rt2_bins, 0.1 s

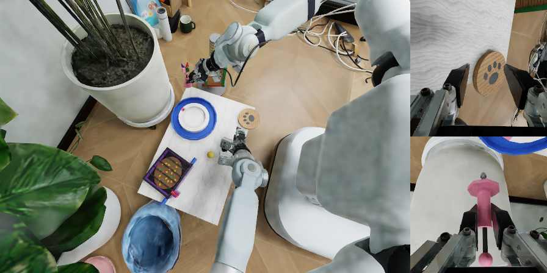R 575 -207 426, 65 16 -74, -24 97 0, 16. L 302 -93 313, 20 -70 -69, 7 -69 72, 42. Camera 357 189 1068, 10 -27 -96, -94 -33 0

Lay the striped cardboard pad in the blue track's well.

0 128 128 128 128 128 128 255 121 127 126 127 130 127 147
